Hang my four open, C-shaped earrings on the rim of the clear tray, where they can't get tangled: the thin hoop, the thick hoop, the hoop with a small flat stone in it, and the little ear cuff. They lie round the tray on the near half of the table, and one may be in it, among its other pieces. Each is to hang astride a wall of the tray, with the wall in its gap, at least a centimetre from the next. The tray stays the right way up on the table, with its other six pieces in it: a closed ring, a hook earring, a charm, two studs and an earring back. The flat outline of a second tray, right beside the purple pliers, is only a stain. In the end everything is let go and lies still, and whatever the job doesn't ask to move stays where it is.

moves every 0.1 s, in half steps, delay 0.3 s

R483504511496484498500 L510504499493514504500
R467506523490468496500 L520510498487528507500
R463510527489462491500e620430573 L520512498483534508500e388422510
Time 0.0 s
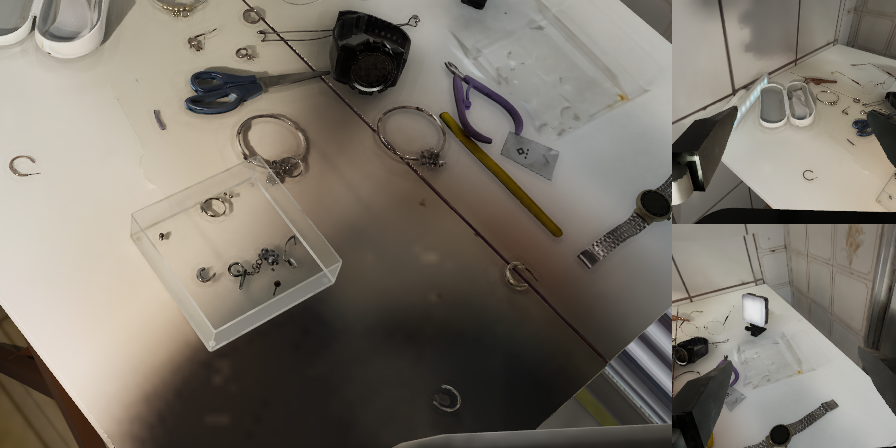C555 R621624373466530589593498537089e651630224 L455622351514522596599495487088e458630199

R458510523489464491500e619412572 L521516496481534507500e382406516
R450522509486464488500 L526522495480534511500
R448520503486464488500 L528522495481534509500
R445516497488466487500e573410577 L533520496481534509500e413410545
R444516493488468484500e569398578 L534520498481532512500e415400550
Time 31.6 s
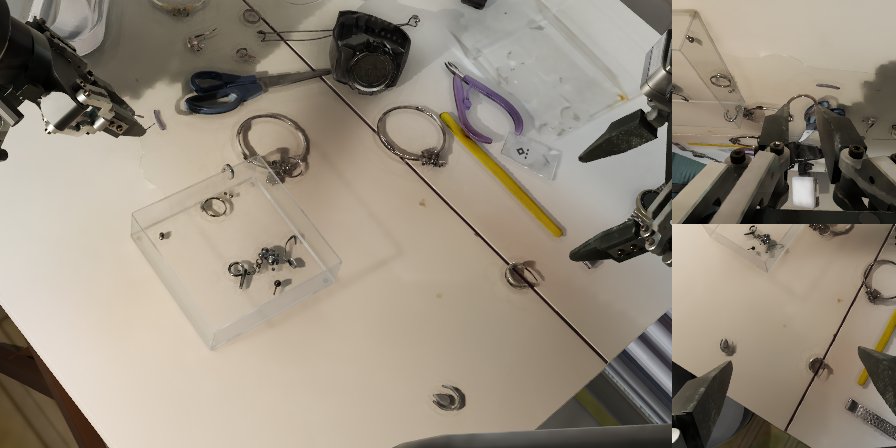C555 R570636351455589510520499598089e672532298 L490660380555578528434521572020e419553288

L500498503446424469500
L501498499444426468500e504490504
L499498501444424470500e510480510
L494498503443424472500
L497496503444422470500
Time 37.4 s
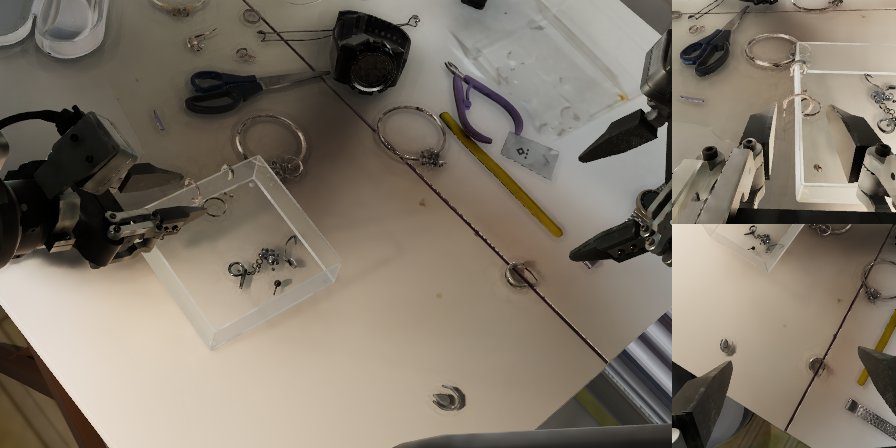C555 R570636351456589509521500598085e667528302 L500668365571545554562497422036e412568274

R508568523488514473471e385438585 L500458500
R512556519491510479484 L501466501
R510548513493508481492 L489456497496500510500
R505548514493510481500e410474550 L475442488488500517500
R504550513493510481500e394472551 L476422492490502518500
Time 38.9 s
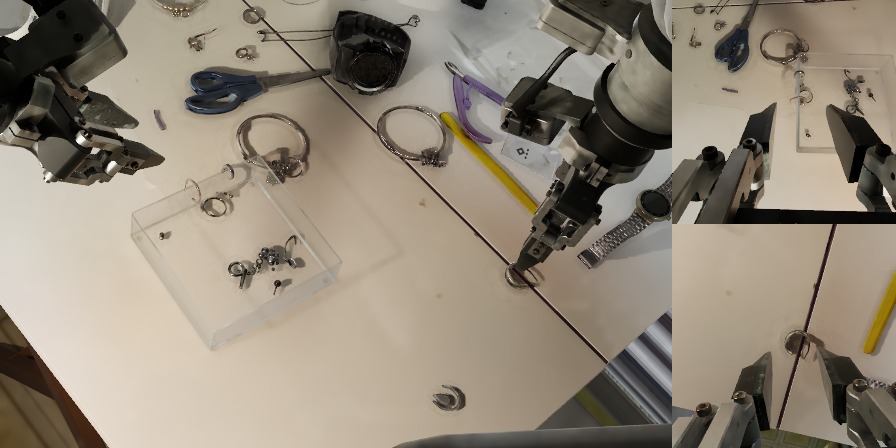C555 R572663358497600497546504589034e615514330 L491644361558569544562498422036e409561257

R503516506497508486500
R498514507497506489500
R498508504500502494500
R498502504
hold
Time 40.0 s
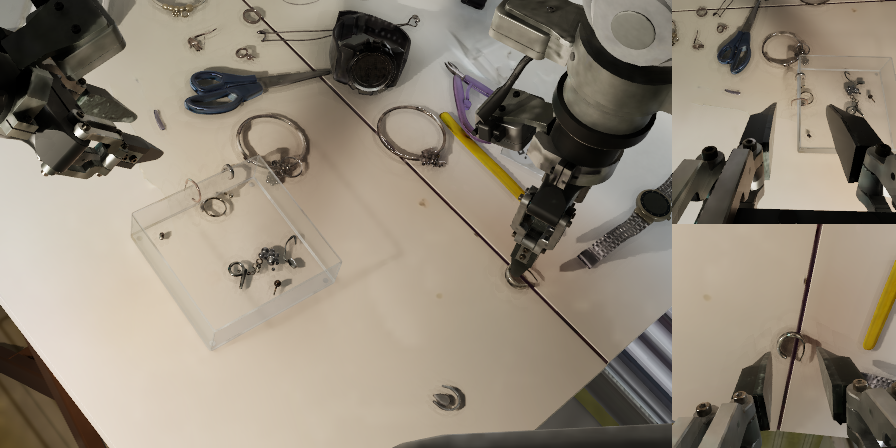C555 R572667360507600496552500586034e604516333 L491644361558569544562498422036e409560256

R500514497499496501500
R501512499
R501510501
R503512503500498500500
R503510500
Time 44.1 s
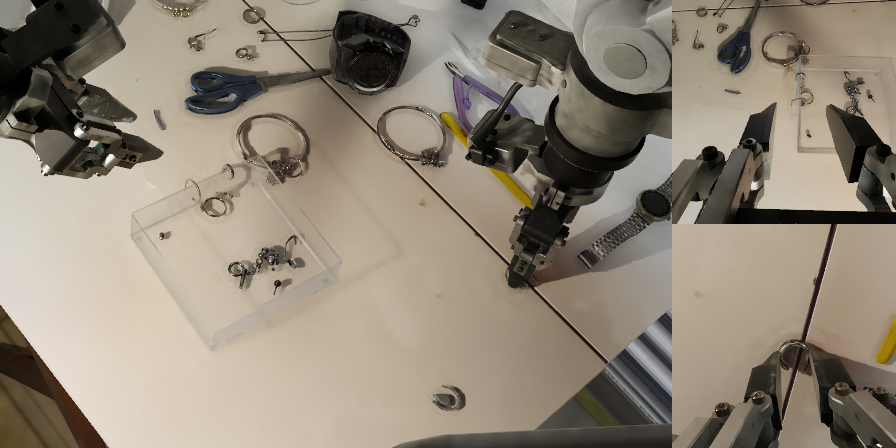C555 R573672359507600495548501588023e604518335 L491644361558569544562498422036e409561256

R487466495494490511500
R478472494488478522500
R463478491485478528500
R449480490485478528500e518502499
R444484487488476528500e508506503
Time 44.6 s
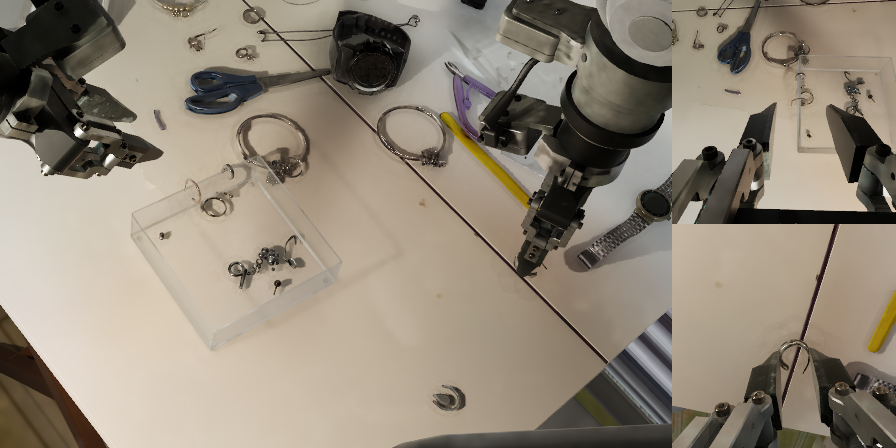C555 R571664357499599489538511592023e609516332 L491644361558569544562498422036e409561256

R451488489490476527500
R448490483489478529500
R444490485492478530500
R445490483492478530500
R444492485492478532500e536542521
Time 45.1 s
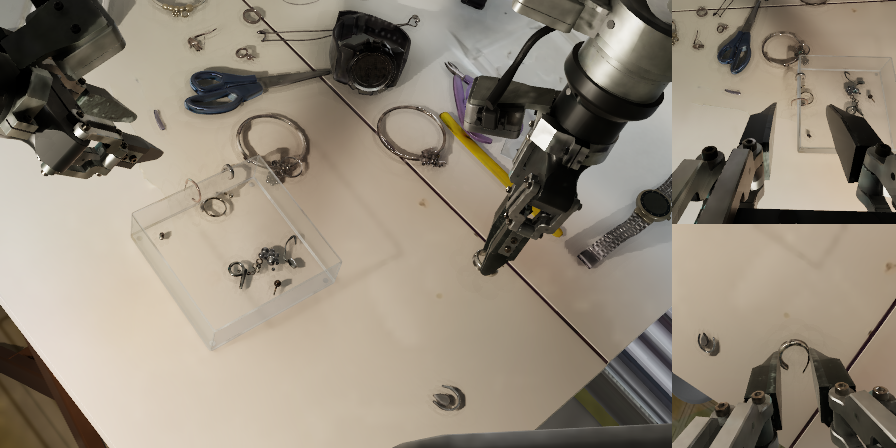C555 R560661354480595477515526595023e615519333 L491644361558569544562498422036e409561256

R444494485494478534500e538548522
R441492482494480534500
R444492482495480532500
R445494483496480534500
R444496482496480534500
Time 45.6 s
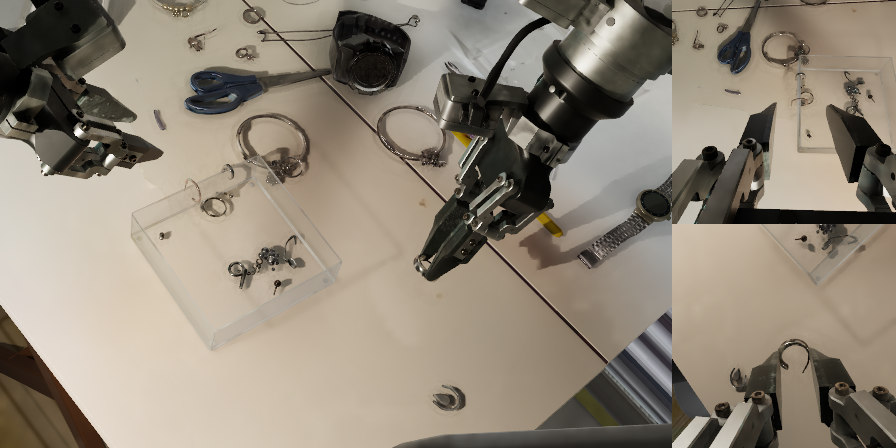C555 R547659350460585465487532594023e622528338 L491644361558569544562498422036e409561256

R444496482498482535500
R442496483498484535500e517562520
R445498483498484535500
R445498483501486535500
R452500485501488530500
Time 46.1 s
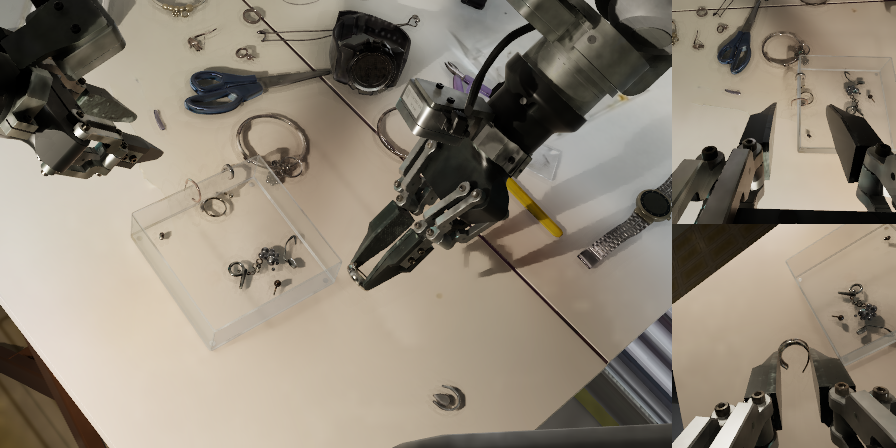C555 R534658346444570455462526589023e625539343 L491644361558569544562498422036e409561256

R463500488499492523500
R470502492501492521500
R475502491501492521500
R478504491500494517500
R479502492501496513500
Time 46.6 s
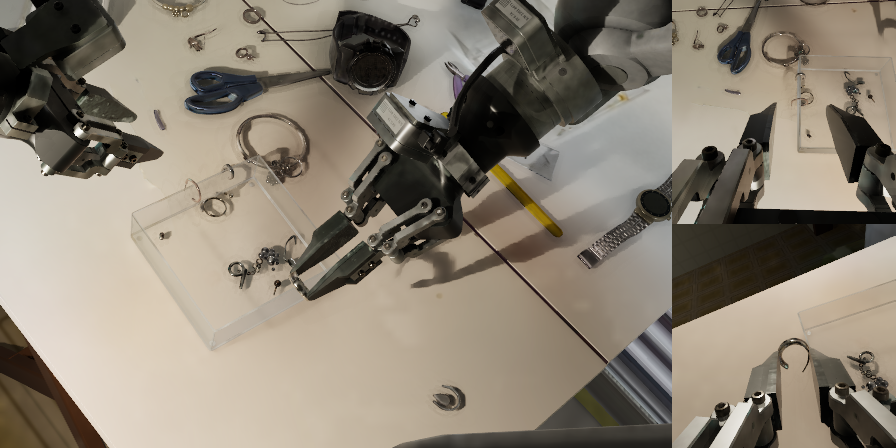C555 R524658343433554449448514584023e626551347 L491644361558569544562498422036e409561256

R483500494501496510500
R483502497501494518500e514546503
R485506495502494526500e521568502
R484508498501496527500
R490504498500498514500
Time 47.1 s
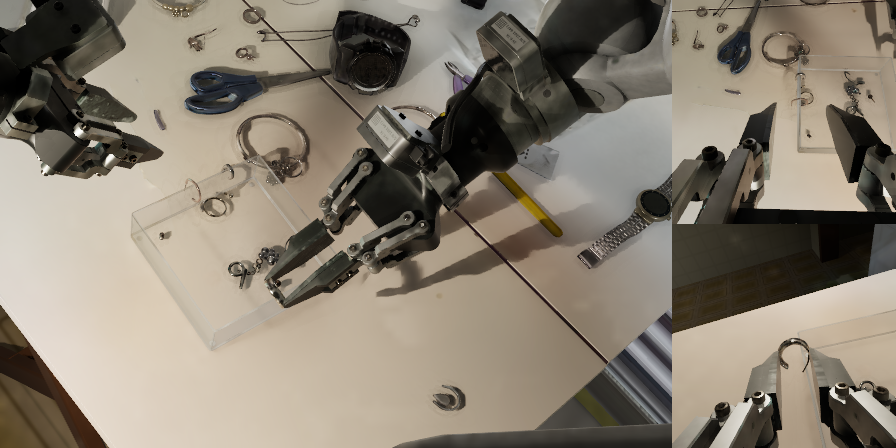C555 R520659341428544446441504581023e626560348 L491644361558569544562498422036e409561256

R494502500e507518499
R494496500e507508499
R496496501
R497498500
hold
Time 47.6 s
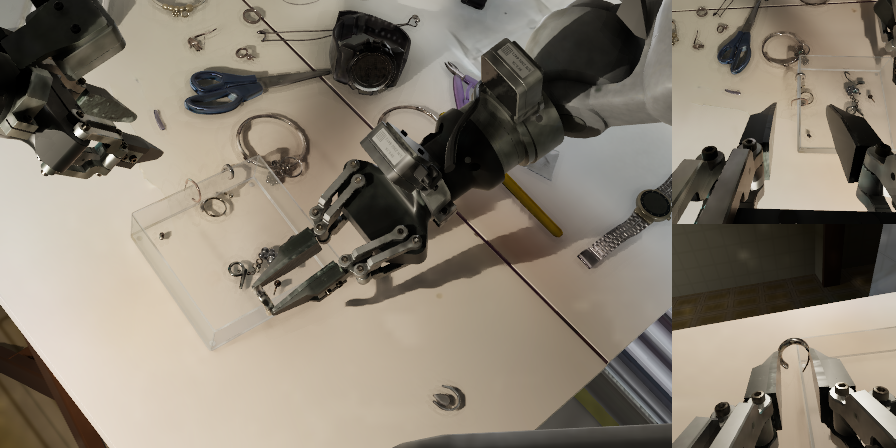C555 R518660341426538445440499580023e628568348 L491644361558569544562498422036e409561256

hold
R496498501
R491496503501498501500
R493504501
R496510501e513532496
R500514500e519534493
R497510503
R500514500
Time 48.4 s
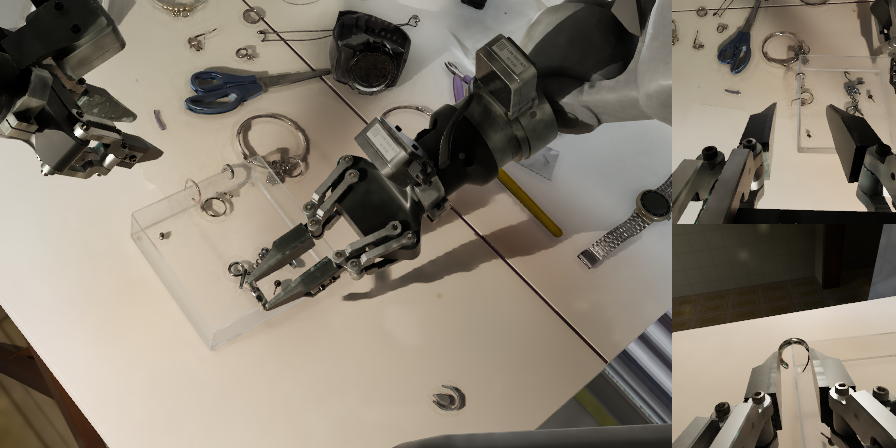C555 R517661341426538444439498579023e628571348 L491644361558569544562498422036e409561256

R500512500
R500512500
R500514500e506522497
R500514500e507524496
R499512501
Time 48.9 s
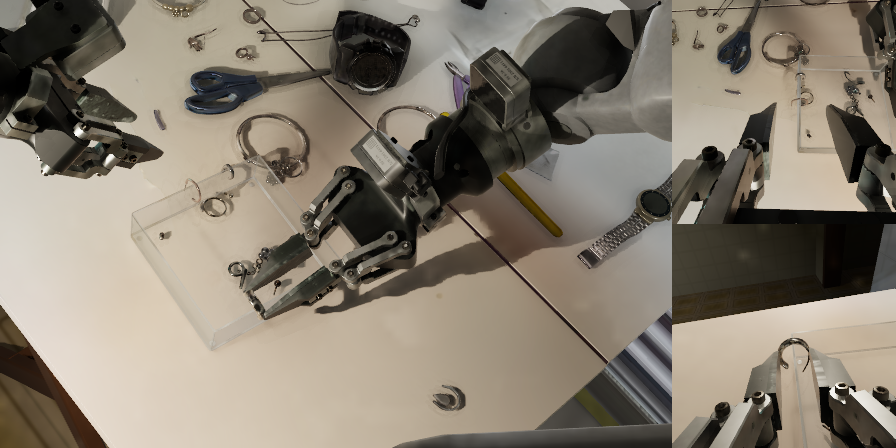C555 R517663341426538444439498579023e630575348 L491644361558569544562498422036e409561256

R500514503
R500514500
R499508499
hold
R500500500500500500516
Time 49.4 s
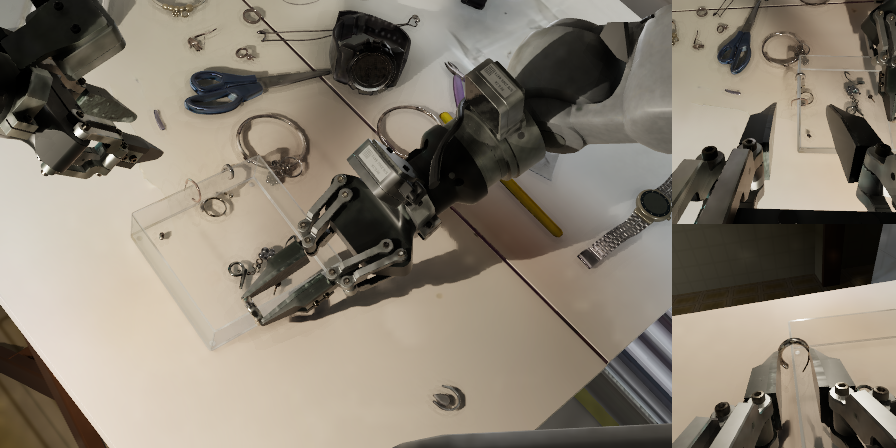C555 R517667341426538445440498580023e630578347 L491644361558569544562498422036e409561256

R500500500500500500516
R500500500500500500513
R501500499500500500505
hold
hold
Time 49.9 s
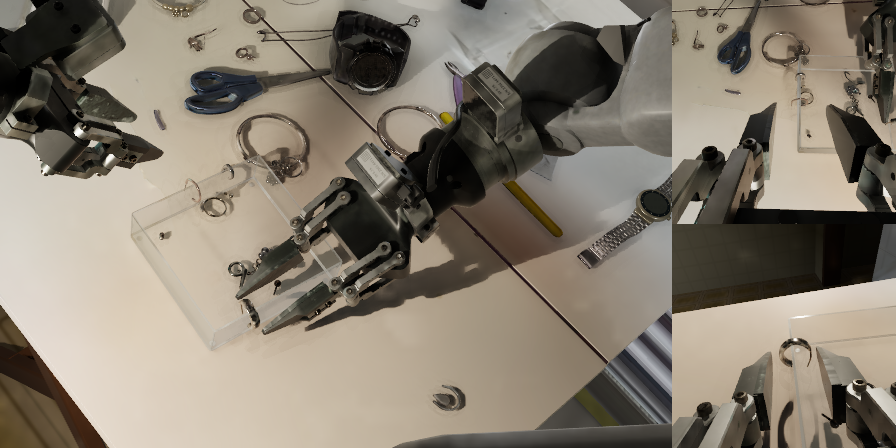C555 R517667341426538445440498580037e630579347 L491644361558569544562498422036e409561256

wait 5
R500490500
R500480500
R499466501
R499456501
R516462496514500492492
R534474492529500484492
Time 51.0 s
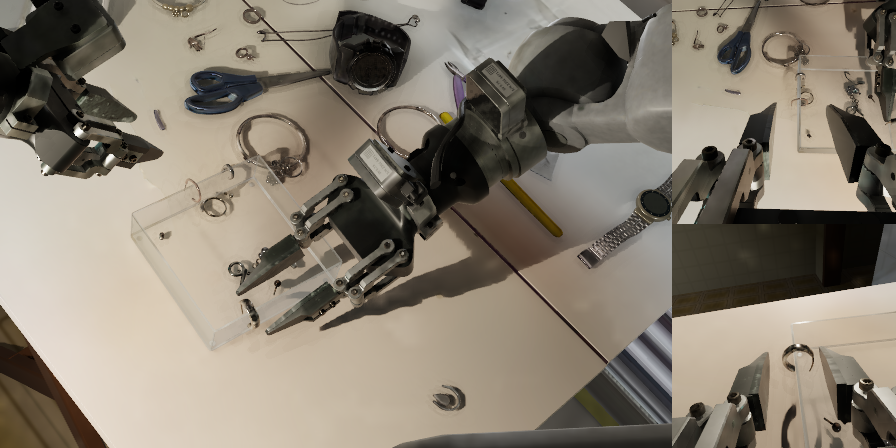C555 R517664341426538445440498580038e632575346 L491644361558569544562498422036e409561256

R556480483533500482494e564424466
R566488476530500482500e570436458
R554492479520502489500
R551496479520500489500
R564506480526500484500
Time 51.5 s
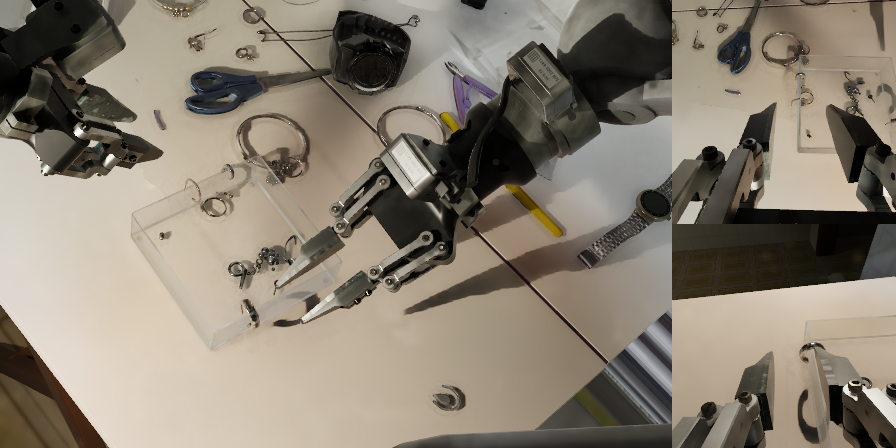C555 R527659339432558456439488579031e642562342 L491644361558569544562498422036e409561256

R553502480520500486500
R543500481522500485500
R546506487530500479500
R526498486547462502500
R506494489557424522500
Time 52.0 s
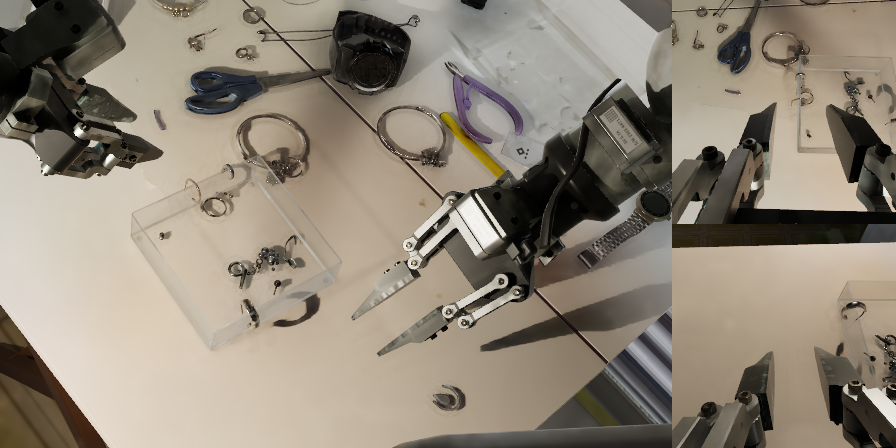C555 R540661335440574470438481576031e653553333 L491644361558569544562498422036e409561256

R500498497562414527500
R500498500562414527500
R497498497559414527500
R497498500559414527500
R496498501560414528500
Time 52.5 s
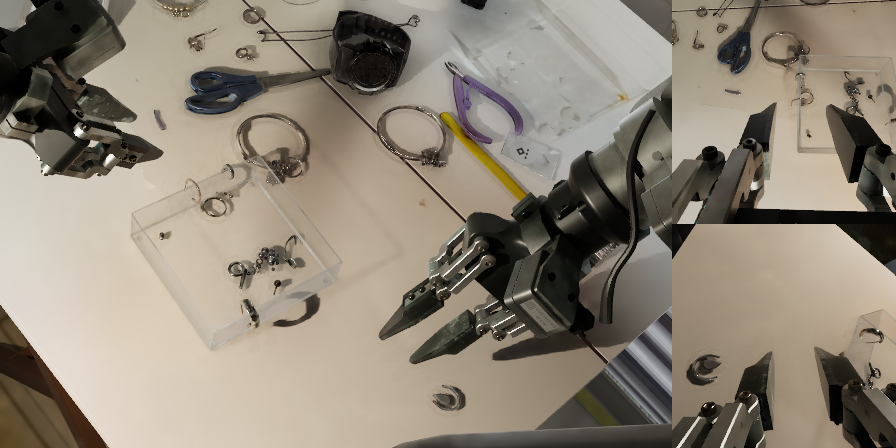C555 R544661334444579476417444508031e656550330 L491644361558569544562498422036e409561256

R497496503562414530500
R497498500564408530500
R499498499567402530500e487480507
R517504492556432510500e489456497
R543510487546466487500e497446486
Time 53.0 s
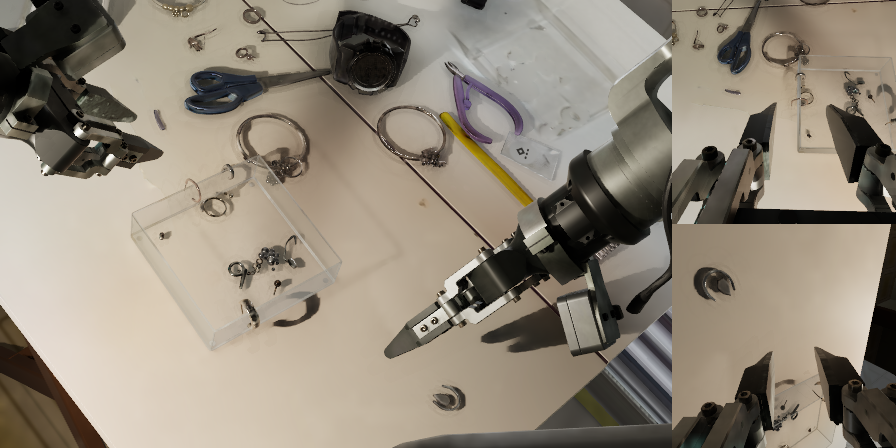C555 R544661334444579476457448426031e659554328 L491644361558569544562498422036e409561256

R544508480530492482500
R537508481520498486500
R530510485516498490500e497470491
R524508491511498492500e489464497
R523506492509500492500
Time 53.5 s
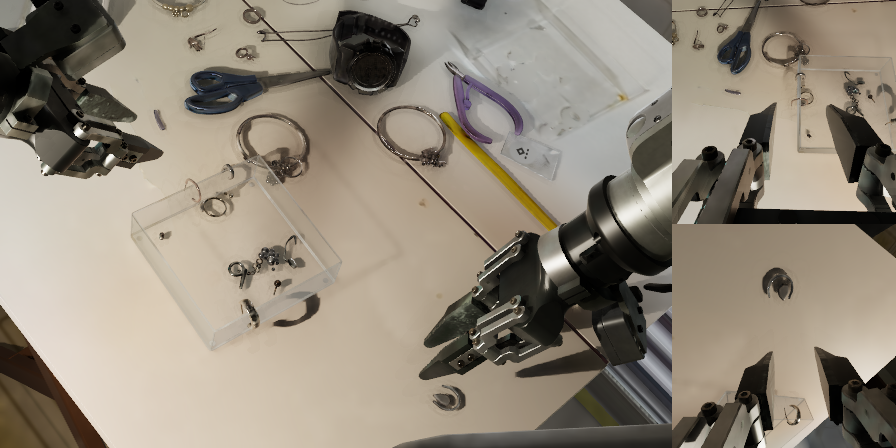C555 R551663332454588490482480404031e659547326 L491644361558569544562498422036e409561256

R510502496507500496500
R506504494507500496500e480476508
R508508500511500492500e469468513
R513510496514498489500
R510510493513498490500
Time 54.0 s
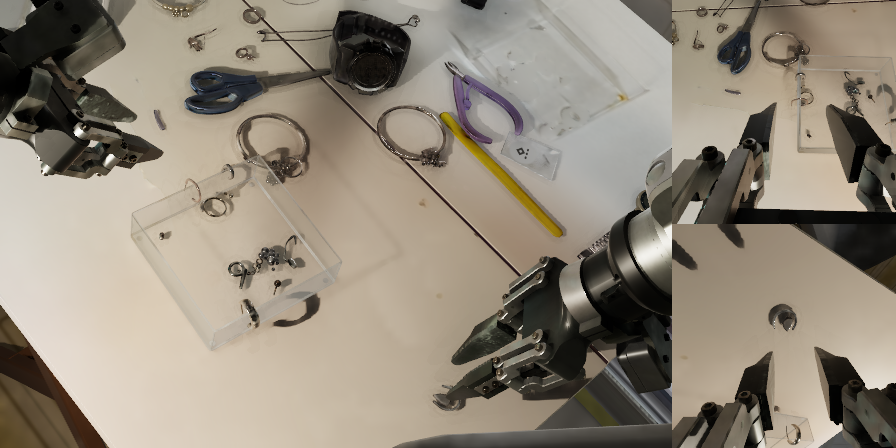C555 R555665330458591498481489402031e658543325 L491644361558569544562498422036e409561256

R509510492510498490500
R506506494506498494500e471482514
R499502496e480482508
hold
hold
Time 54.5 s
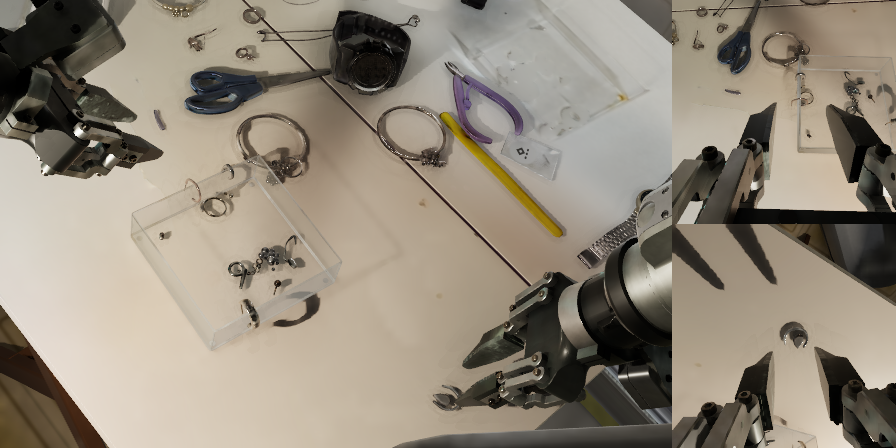C555 R558667330465594507482500402031e652539328 L491644361558569544562498422036e409561256

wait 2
R497504503
R496510501501504499500
R496512501
R493512498500502500500
R493512498500504500500e480500514
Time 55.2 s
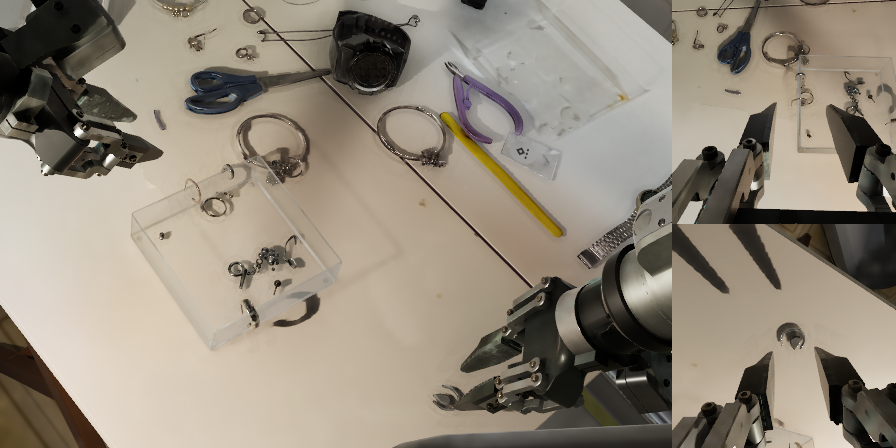C555 R558668330466594508480501402031e650537330 L491644361558569544562498422036e409561256

R494510500e481498512
R497512500500504500500
R496514501
R496512501
R497508503
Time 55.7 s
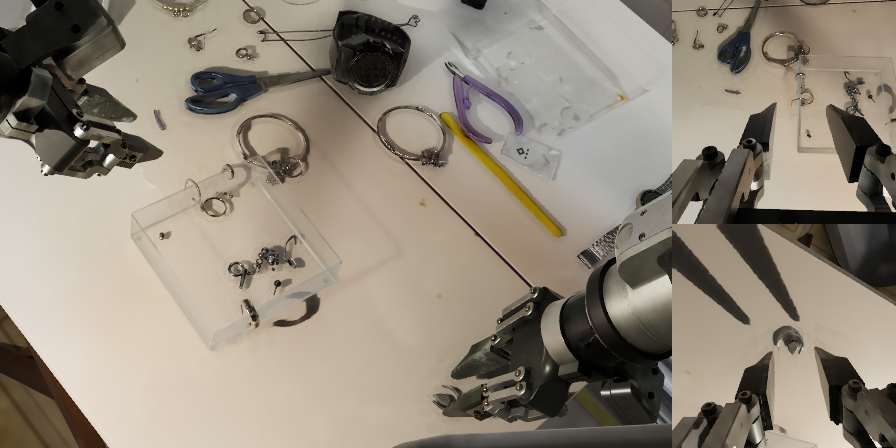C555 R556670329466594509478501403031e646538332 L491644361558569544562498422036e409561256

R498504504
R497504503
R498502504
R500502503
R498502504
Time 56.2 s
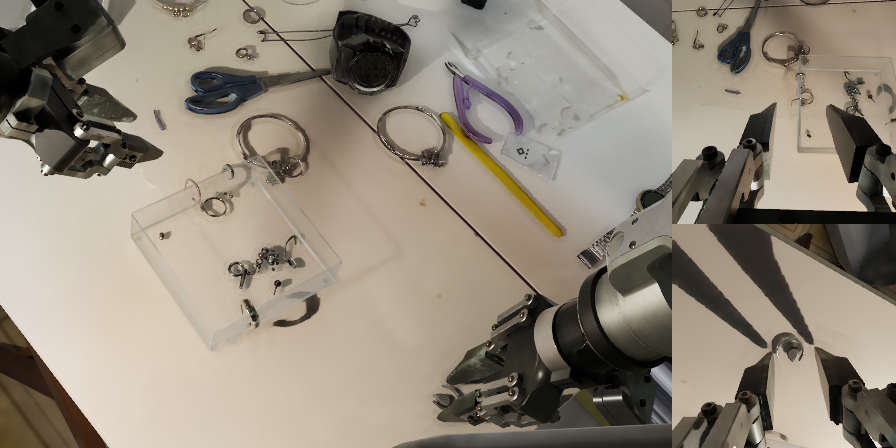C555 R556672329466594509477501403031e645540334 L491644361558569544562498422036e409561256

R499504501
R499504501
hold
R500500500
hold
R500498500
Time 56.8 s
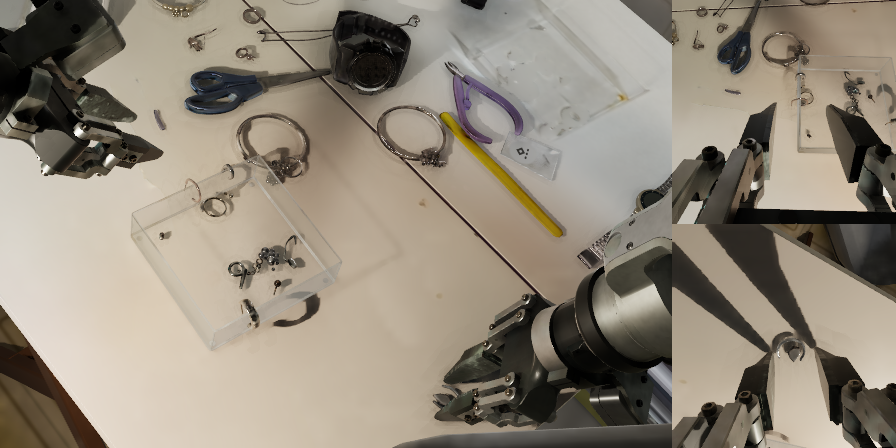C555 R556672329466594509477501403031e645540334 L491644361558569544562498422036e409561256

hold
R503500500500500500491
R504500502500500500491
R504502502500500500493
R503502500
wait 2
R501502499500500500492
R501502499500500500492
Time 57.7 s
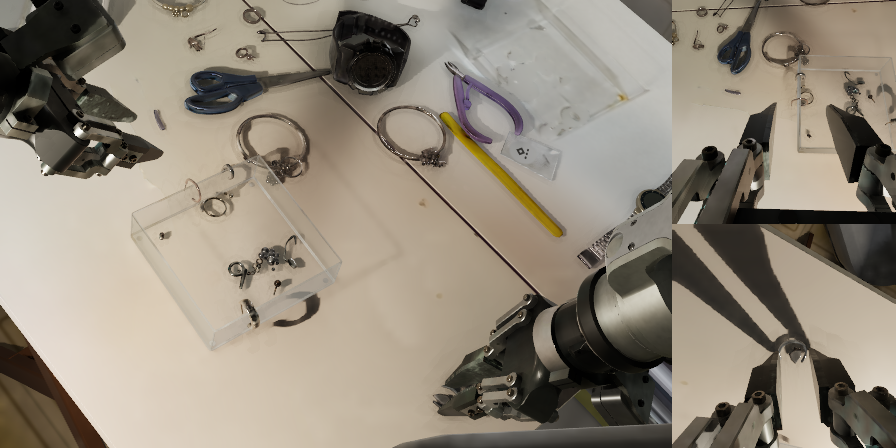C555 R556672329466594509477501403023e645540334 L491644361558569544562498422036e409561256

R501502499500500500494
R501502501500500500495
R500502500500500500495
R501500499500500500495
R503500500500500500505
R503502500
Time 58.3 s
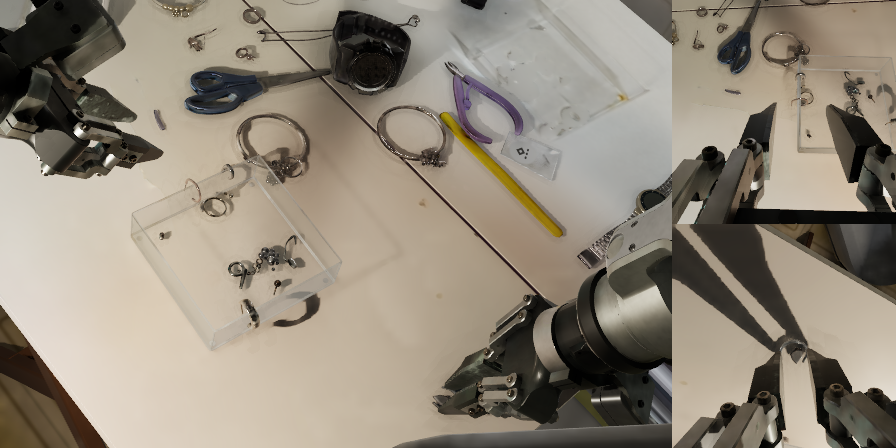C555 R556673329466594509477501403020e646540334 L491644361558569544562498422036e409561256

R501502499
hold
R500492500
R500484500
R500470500
R497460497
R494472500486540505500
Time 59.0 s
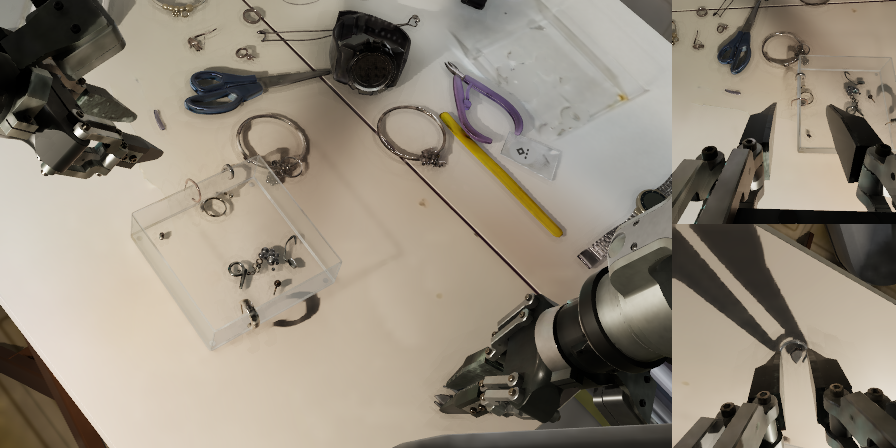C555 R556672330466594509477501403020e647540333 L491644361558569544562498422036e409561256

R494488500472580508500
R496496501467594509500
R494496500469594511500
R494498500469594511500
R496498496466594511500
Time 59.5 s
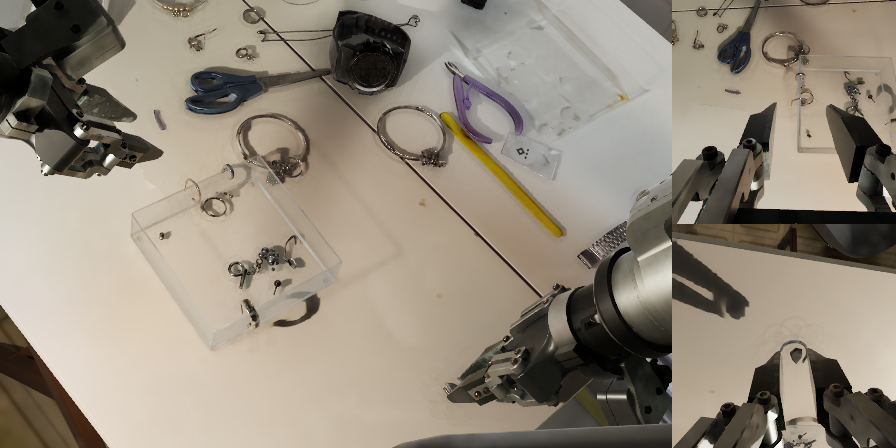C555 R557667329467594509435484426020e652542330 L491644361558569544562498422036e409561256

R496498498466594511500
R496498501467594509500
R496498498467594509500
R494498500467594512500
R487492501467556515500
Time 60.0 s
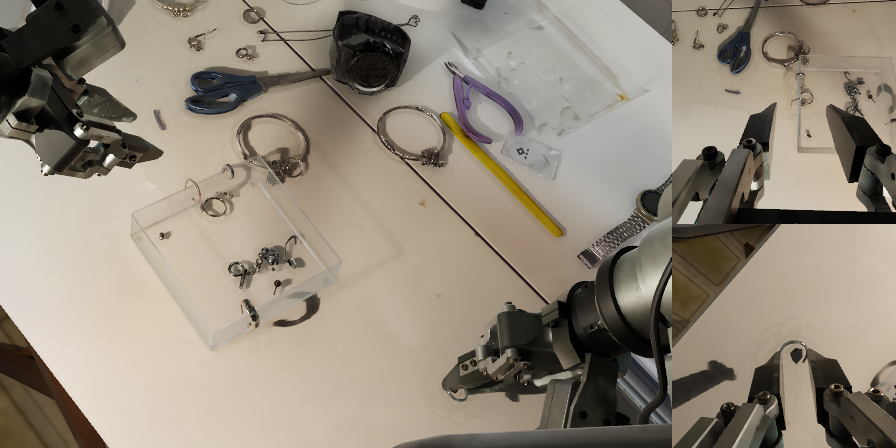C555 R557667329467594509406467511020e660551327 L491644361558569544562498422036e409561256

R480486502467518520500
R465482530468510522500
R451482541468510519500
R441482545470508518500
R440484544468506519500
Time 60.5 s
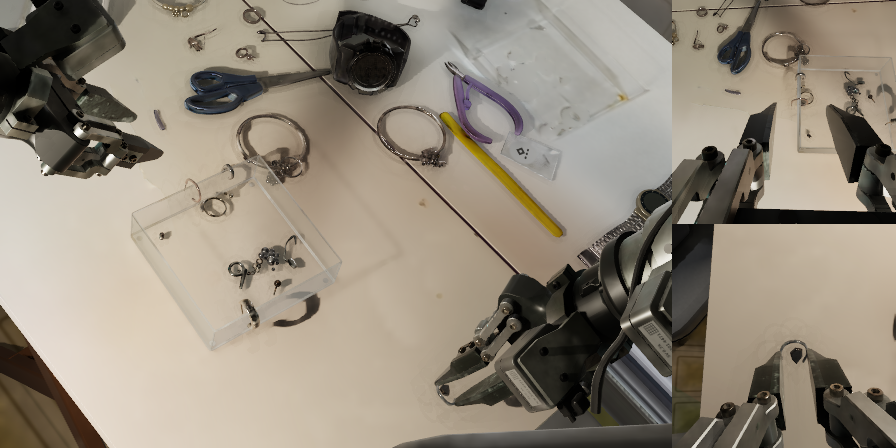C555 R551664330456589492427469561020e664560325 L491644361558569544562498422036e409561256

R440488544467506518500
R440492544466508516500
R440494541469506516500
R448498536473504512500
R460498527480504508500
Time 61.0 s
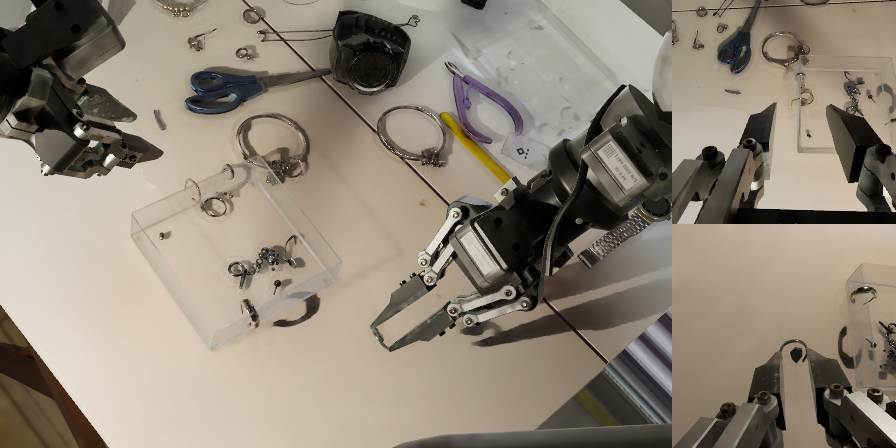C555 R538661337442576471434478572020e658565331 L491644361558569544562498422036e409561256

R466498522481502509500
R470498518481502509500
R476502518484502507500
R479500512489502505500
R480498511490502504500
